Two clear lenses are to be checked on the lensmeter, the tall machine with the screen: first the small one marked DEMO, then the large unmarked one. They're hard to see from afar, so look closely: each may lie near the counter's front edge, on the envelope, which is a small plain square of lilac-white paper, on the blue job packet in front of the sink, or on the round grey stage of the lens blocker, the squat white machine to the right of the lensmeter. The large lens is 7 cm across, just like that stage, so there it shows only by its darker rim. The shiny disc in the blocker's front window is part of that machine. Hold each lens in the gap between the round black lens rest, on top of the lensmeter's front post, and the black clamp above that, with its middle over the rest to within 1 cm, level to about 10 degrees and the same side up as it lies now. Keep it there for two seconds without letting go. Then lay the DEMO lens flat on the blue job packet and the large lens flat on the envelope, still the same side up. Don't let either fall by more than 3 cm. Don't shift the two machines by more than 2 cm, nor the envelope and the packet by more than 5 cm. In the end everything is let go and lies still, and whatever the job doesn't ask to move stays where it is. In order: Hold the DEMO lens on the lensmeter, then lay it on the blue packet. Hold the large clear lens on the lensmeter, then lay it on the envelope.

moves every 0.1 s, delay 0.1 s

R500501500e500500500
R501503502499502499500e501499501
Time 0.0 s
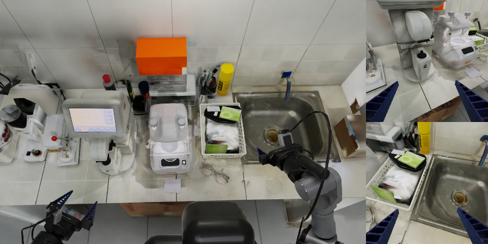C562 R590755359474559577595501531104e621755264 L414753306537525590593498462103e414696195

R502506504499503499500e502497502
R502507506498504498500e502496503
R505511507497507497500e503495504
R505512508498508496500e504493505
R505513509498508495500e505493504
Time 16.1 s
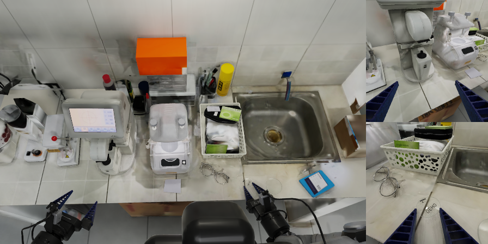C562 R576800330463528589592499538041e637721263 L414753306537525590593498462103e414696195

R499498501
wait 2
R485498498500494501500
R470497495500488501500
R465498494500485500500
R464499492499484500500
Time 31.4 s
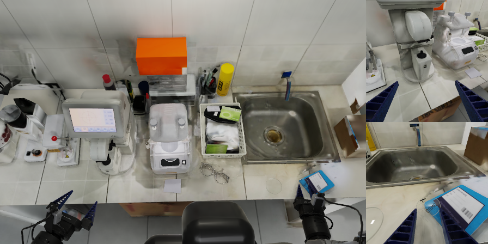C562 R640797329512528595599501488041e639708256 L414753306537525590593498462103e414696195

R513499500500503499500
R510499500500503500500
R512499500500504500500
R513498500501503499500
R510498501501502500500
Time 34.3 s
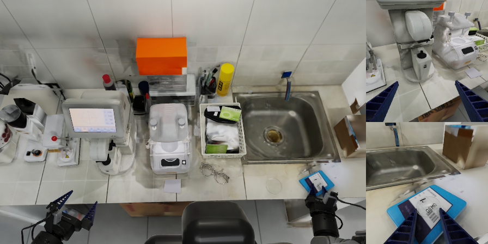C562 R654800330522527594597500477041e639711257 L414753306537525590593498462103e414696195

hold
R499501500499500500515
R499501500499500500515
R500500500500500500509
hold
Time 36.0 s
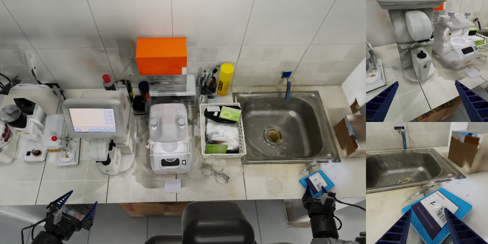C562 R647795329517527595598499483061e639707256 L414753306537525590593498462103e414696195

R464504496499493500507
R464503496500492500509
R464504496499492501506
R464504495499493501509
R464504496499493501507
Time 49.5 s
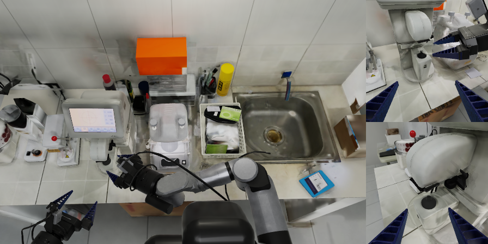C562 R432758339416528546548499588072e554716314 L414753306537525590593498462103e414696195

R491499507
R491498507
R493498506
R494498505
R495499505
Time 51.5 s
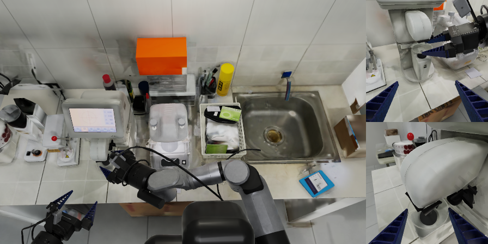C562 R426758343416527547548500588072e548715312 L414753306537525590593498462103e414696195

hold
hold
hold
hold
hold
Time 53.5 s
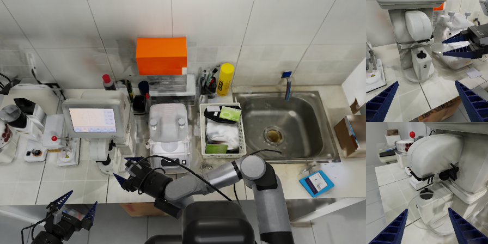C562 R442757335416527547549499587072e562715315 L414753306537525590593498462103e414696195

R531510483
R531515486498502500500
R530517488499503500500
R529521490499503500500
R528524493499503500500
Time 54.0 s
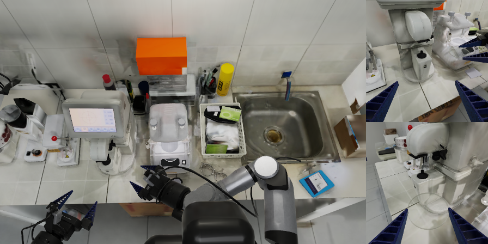C562 R459764329417526550551499586072e575721315 L414753306537525590593498462103e414696195

R527527495499504499500e516516495
R526528496499504499500e514516495
R525527497499504500500
R526528498498504500500
R526528497499504499500
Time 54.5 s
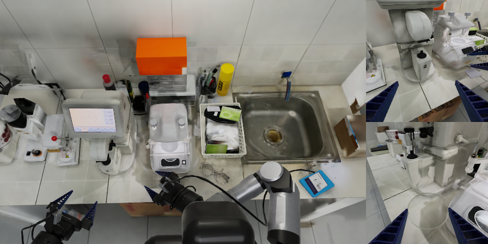C562 R472776328421527555557500582072e584730312 L414753306537525590593498462103e414696195

R526528497499505499500
R525528496499505500500
R526528497499504500500e523526481
R525527498499504499500e524525480
R521522499499504500500
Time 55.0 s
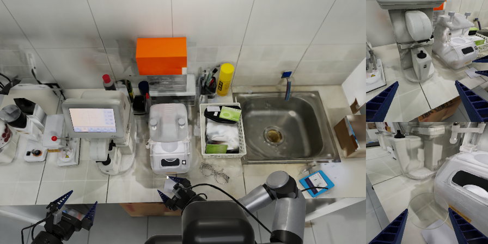C562 R484788327425527560562499578072e592739307 L414753306537525590593498462103e414696195

R515516499
R509511499499502500500
R507509499e509512488
R507508498e511513486
R510509500499502500500
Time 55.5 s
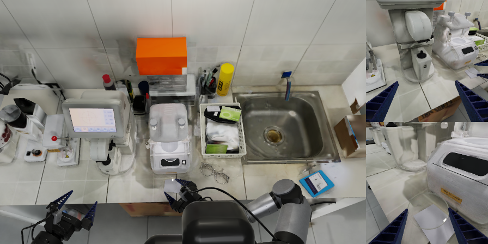C562 R490795327427527562565500576072e598745300 L414753306537525590593498462103e414696195

R506506500
R505505500
R505505500500502500500e506508490
R505505499e506510489
R504504499
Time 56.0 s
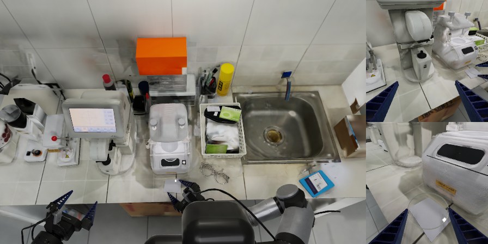C562 R493798327428527564566500575072e601748297 L414753306537525590593498462103e414696195

R504504501
R503503501
R502502500
Re502504495
Re502504495
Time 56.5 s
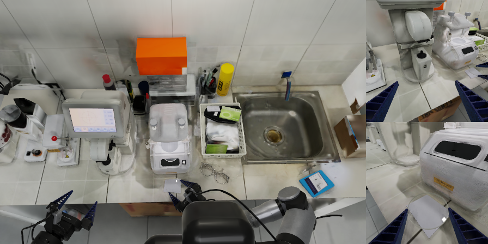C562 R494799327428527564566500575072e602749295 L414753306537525590593498462103e414696195

hold
hold
hold
R498503502
R497506503
R496506502
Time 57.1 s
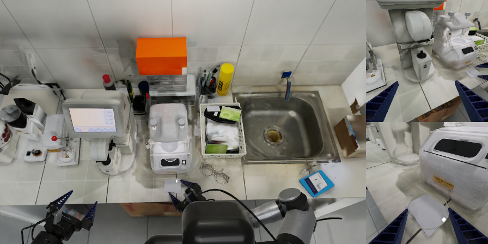C562 R493800328428527564567500575072e603750294 L414753306537525590593498462103e414696195

R497504502
R497503502
R498503501
R498504500
R499505500
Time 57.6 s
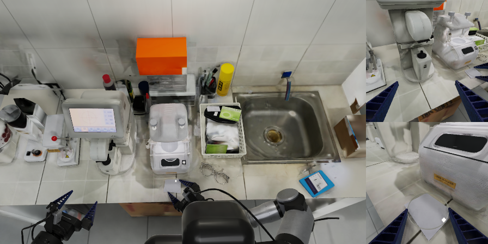C562 R493802329428527564567500575072e601752294 L414753306537525590593498462103e414696195

R499504499e501505495
R499502499e501504495
R499500499499501500515
R500500500499500500515
R499499499500500500510
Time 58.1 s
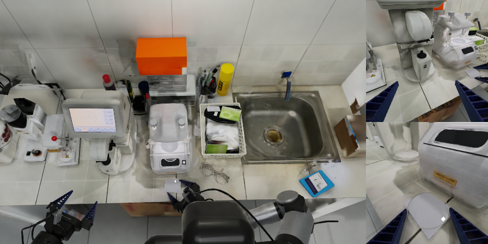C562 R493803328429528564567500574080e601753293 L414753306537525590593498462103e414696195

hold
hold
hold
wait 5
R503487497
R506474495
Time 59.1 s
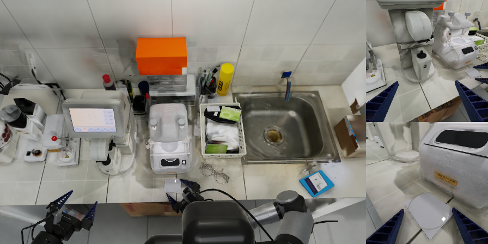C562 R493801328429528564567499574086e603752293 L414753306537525590593498462103e414696195

R510469492500500501508
R512470489500500501508
R513472488500500500510
R507483492500500501507
R502494497
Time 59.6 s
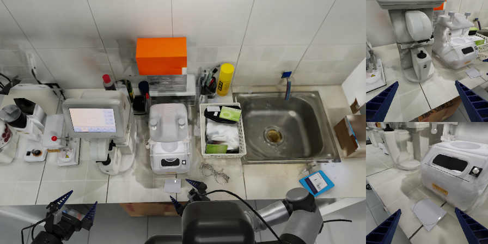C562 R498789323429528565567500574097e608746294 L414753306537525590593498462103e414696195

hold
hold
hold
hold
hold
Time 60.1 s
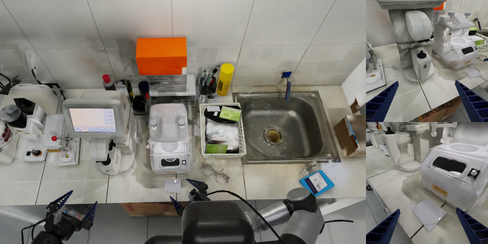C562 R498788323429527565567500574099e608746293 L414753306537525590593498462103e414696195

hold
hold
hold
hold
hold
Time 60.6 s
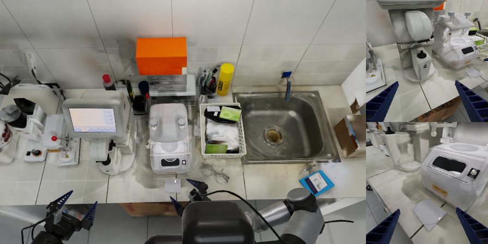C562 R498788323429527565567500574099e608746293 L414753306537525590593498462103e414696195

hold
hold
hold
hold
hold
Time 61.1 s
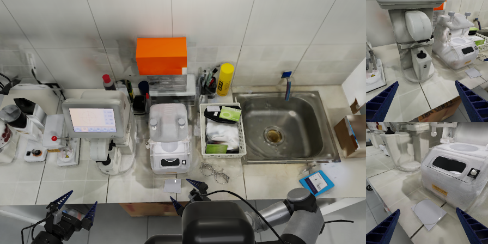C562 R498788323429527565567500574099e608746293 L414753306537525590593498462103e414696195

done
